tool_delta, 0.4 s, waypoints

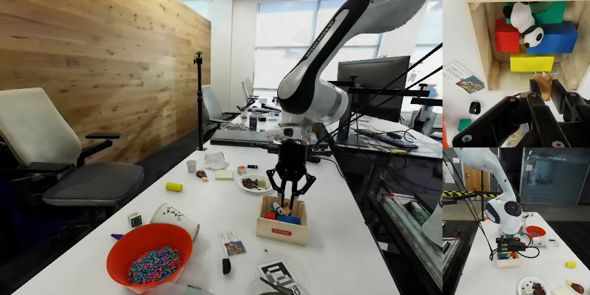R 185 337 505, -15 89 -44, 96 2 -29, 20. Camera 430, 0 33 94, 100 -1 0

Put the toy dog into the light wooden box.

R498514496497498500480
